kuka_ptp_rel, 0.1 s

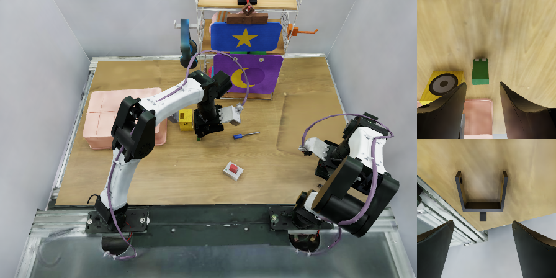R joints -35 70 43 -62 0 -99, 129 -438 74, 0 0 -100, 90 -44 0, 82. L joints -45 129 112 -70 4 45, 316 21 70, -2 -9 -100, -100 -3 2, 46. Camera -167 -19 861, 49 2 -87, -1 -100 -2

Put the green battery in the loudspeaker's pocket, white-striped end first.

L: PTP_REL {A1 0.02, A2 -0.08, A3 -0.75, A4 0.74, A5 0.00, A6 0.02}
L: GRIP(46.4)
